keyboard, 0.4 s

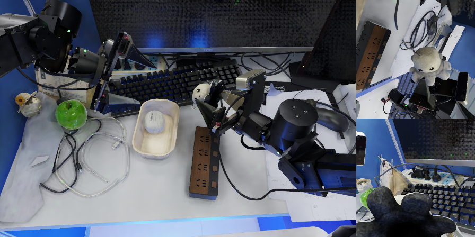R 74 415 371, -72 5 69, 67 29 68, 75. L -74 372 371, 84 53 11, 46 -81 36, 87. Camera 602, 0 80 60, 100 0 0

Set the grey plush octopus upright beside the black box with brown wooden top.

R> a7 r7 s5 i7 q5 x40 L> d18 r2 w8 k6 e2 l4
